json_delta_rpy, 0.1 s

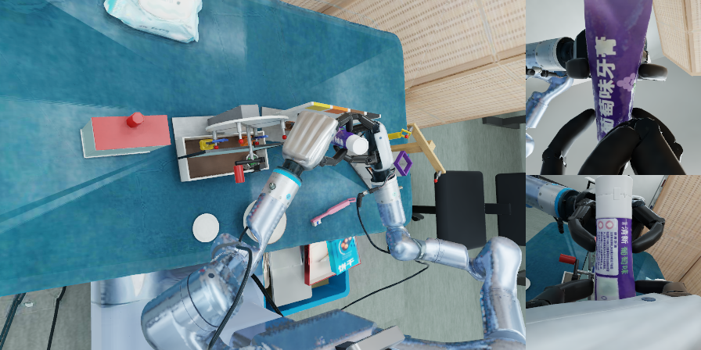R 449 -64 260, 8 98 -16, 93 -2 36, 39, tips -9 94 118, -25 125 143, -25 80 84, -39 82 69, -57 80 61. L 436 -45 296, -13 -96 25, 93 -4 36, 33, tips 27 92 117, 56 118 140, 46 80 85, 53 84 62, 67 80 48. Camera 347 493 797, 4 -56 -83, -4 -83 55

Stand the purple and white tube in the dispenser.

{"right": {"grip": 0.00}, "left": {"grip": 0.52}}
